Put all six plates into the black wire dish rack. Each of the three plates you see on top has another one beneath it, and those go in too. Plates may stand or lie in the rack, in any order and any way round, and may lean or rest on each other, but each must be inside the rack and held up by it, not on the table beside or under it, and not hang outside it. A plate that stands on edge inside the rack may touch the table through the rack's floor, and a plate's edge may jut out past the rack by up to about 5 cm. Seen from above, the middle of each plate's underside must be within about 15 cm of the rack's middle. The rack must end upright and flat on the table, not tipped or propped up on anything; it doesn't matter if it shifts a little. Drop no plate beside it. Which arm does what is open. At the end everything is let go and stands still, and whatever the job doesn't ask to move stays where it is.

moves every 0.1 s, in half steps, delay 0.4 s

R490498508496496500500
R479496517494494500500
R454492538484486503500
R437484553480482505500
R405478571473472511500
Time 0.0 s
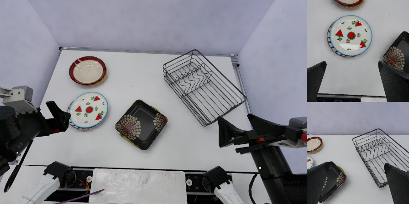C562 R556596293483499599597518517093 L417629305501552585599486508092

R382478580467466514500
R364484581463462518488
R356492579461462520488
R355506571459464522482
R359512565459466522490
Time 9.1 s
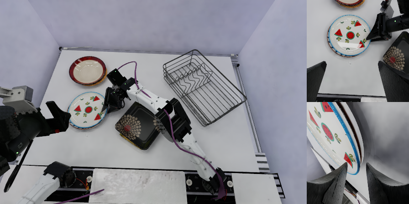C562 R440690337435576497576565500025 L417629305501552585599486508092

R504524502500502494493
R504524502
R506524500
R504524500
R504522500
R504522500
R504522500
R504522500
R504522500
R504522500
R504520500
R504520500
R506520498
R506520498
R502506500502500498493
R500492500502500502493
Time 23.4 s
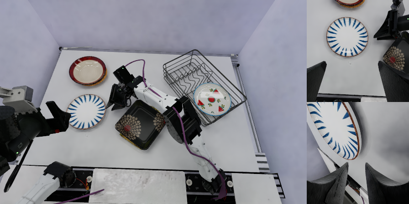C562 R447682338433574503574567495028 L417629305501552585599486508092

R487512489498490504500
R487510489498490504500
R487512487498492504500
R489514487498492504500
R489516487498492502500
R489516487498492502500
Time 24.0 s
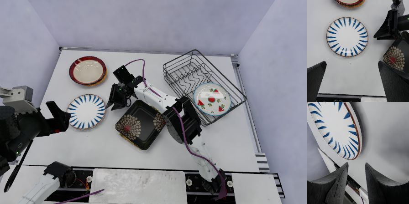C562 R447682338433574503574568496028 L417629305501552585599486508092

R485502485498492502500
R481486483498492502500
R473494483498492502500
R467508482496492502500
R469546479494492498500
R471578479492494496500
R471592481490496496500
R467588488494498498500
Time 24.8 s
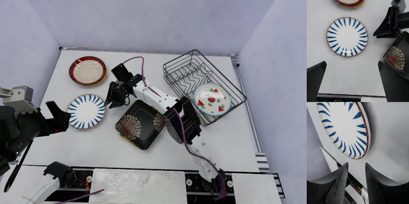C562 R444678339430572504572570499028 L417629305501552585599486508092

R466570492
R464554494
R470532497
R476514499
R482508501
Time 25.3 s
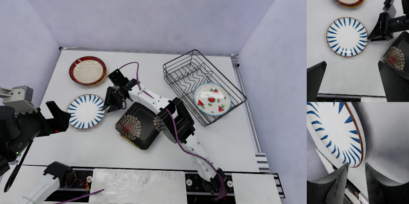C562 R440688337432574500574568498028 L417629305501552585599486508092

R486508501
R488510499
R490512496
R490514496
R490514496
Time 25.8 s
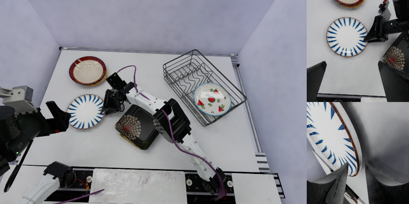C562 R438692337432574500574568498028 L417629305501552585599486508092

R490514494
R490514496
R490514496
R490514496
R490514496
R488520495498498504500
R486524493
R488520491
R492516490
R495516488496496500472
R498516490494496500472
R498514490496496500482
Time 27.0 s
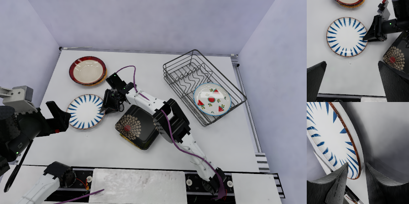C562 R436693337431572501572569498028 L417629305501552585599486508092

R500510490496496500491
R500508490498496500491
R500510490498496498491
R500510490
R500510490
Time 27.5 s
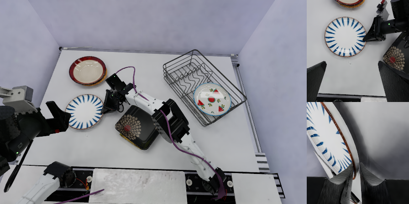C562 R436694337430572501572570498009 L417629305501552585599486508092

R500510490
R502510490
R502508490
R502508490
R502508490
R502508490
R502508490
R502508490
R502508490
R502508490
R502508492
R500494492498498500491
R500482494500498502491
R496458496502498506491
R492436500504496508491
R490412502507496512491
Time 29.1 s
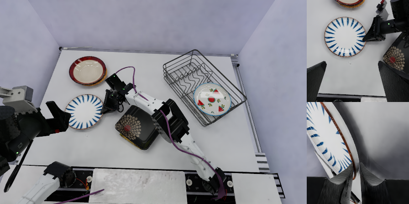C562 R435694337430572500572570498009 L417629305501552585599486508092

R486390505509496516491
R482366509511496523492
R479336513515496529492
R481292515518498533492
R483248515520498539492
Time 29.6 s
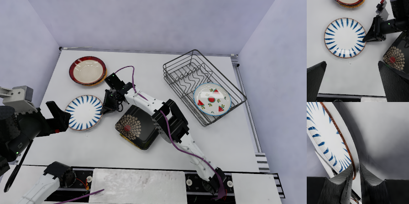C562 R435693336431572499572569498009 L417629305501552585599486508092

R505214514522508539492
R529190511522518537492
R567190509518534535492
R595208511516548533492
R629256520511562527492
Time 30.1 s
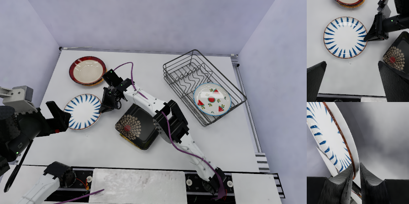C562 R435685336432573498573568498009 L417629305501552585599486508092

R646298533509574526492
R656338542509584522492
R660358546509588524492
R660366546513590525492
R662370546515592527492
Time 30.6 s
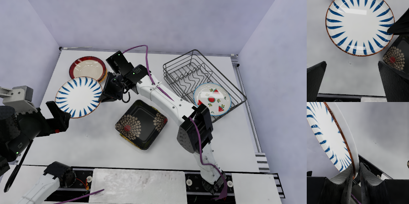C562 R449648332429569513569572489009 L417629305501552585599486508092

R668378544517594527492
R672390542517594525492
R678408537515594523492
R682422535513594519492
R684436533513594519492
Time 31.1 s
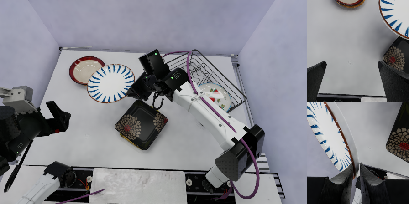C562 R480637334446573541559568456009 L417629305501552585599486508092

R686446531513596517492
R688454527515594515492
R689460525515594513492
R689470523515592511492
R689480519514590509492
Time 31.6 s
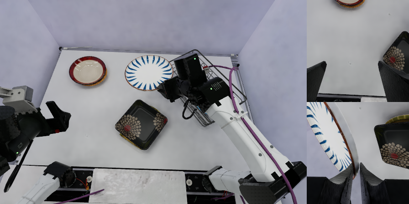C562 R515632336475575561527566430009 L417629305501552585599486508092

R679504511510586508492
R668524504506580506492
R640536499504568504492
R614542498504556502492
R578530500506540500492
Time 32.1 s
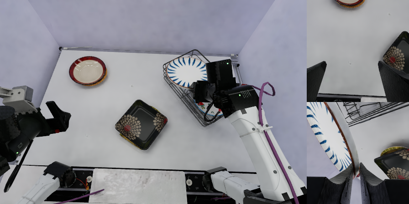C562 R544635337504579561494561421009 L417629305501552585599486508092

R554520505510530500492
R539508510514522499492
R533504512514518497492
R531492519518518497492
R527478527522516497492
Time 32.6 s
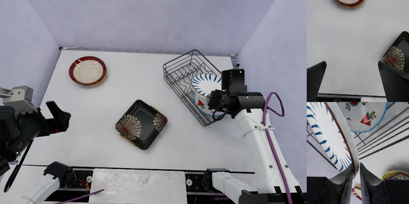C562 R564651332520587544469548418009 L417629305501552585599486508092

R527472529524516497492
R527472529524516497492
R527472529524516497492
R527472529524516497492
R527472529524516497492
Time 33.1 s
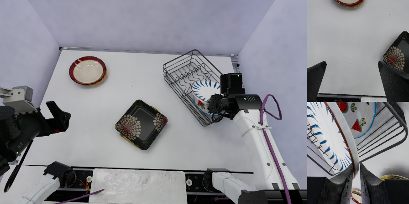C562 R565655330521589540468545417009 L417629305501552585599486508092

R525470529524516497492
R521470525522512497492
R513470521518508497492
R507476518514504497492
R507480514512502497492
R505480514512502497492
R505480514512502497492
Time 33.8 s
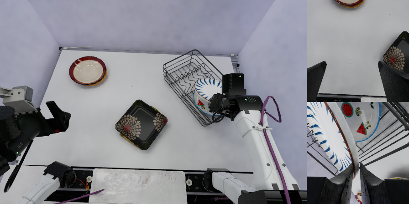C562 R567654331523588543463548421009 L417629305501552585599486508092

R505480514512502497492
R505480514512502497492
R505480514512500497492
R505480514512500497492
R502484510508500498492
R502490506
R502494504
R502494504
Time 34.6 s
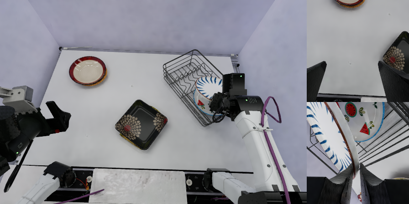C562 R568653332524586545462551422009 L417629305501552585599486508092

R502494506
R502494504
R502494504
R502494504
R502494504
R502494504
R502494504
R502494504
R504508506
R508522508500500500492
R512548509496500502492
R516568509492498502492
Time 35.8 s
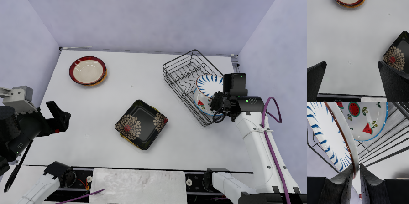C562 R568652333525585546462552424009 L417629305501552585599486508092

R510580508492496504492
R504586510492492504492
R492582508494490506492
R488572509496490506492
R484564501492490506492
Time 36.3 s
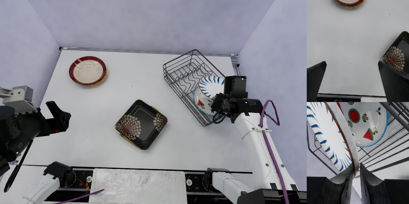C562 R572657334527585545460553425009 L417629305501552585599486508092

R486560493486492507492
R483552487484492509492
R483546483482492509492
R483536485484492509514
R483530485486492509514
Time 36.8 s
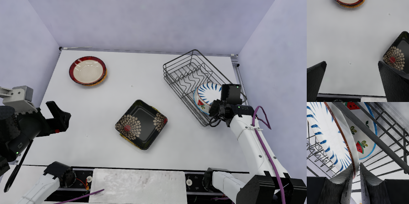C562 R573670333526587543460550423009 L417629305501552585599486508092

R483530485486492507513
R483534479482494507500
R483534477482494507500
R483534477482494507500
R483534477482494507500
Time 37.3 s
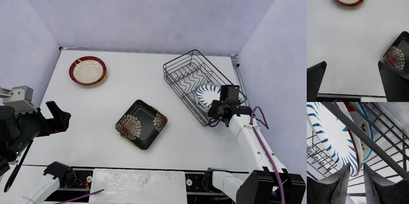C562 R573672333525587542460549423022 L417629305501552585599486508092

R481526475482494507500
R481516471482494507500
R481516471482494507500
R483516473482494507500
R485514475484494507500
R485512479486494507500
R485510481488494507500
R483510481488494507500
R483510481486494507500
